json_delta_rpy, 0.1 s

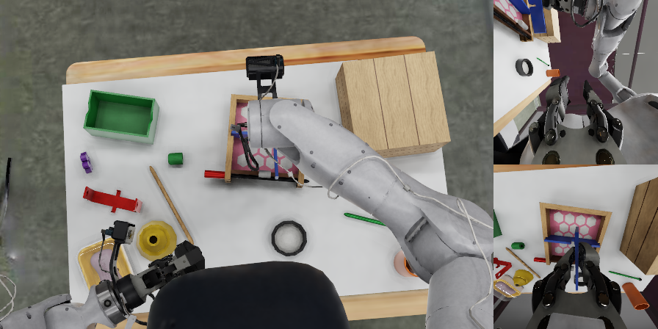R 475 -84 119, 25 -1 -97, -1 -100 1, 6. L 225 77 219, 42 -91 0, 0 0 100, 25. Camera 186 -9 1345, 17 -1 -99, -8 -100 0

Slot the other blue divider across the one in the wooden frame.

{"right": {"position": {"x": 5.3, "y": 1.6, "z": -1.3}, "rotation": {"roll": 0.3, "pitch": -0.4, "yaw": -1.3}, "grip": 0.00}}
